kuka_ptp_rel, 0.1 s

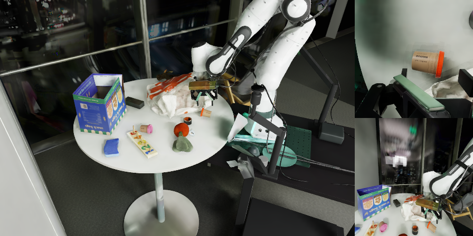R joints 12 -23 1 -167 0 136 89, 288 69 79, -12 -3 -99, 96 25 -13, 77. Camera -122 1255 873, 36 -73 -58, -90 -44 -1

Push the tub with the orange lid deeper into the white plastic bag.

PTP_REL {A1 0.03, A2 1.20, A3 -0.02, A4 -0.37, A5 -0.01, A6 1.65, A7 0.40}
GRIP(77.6)
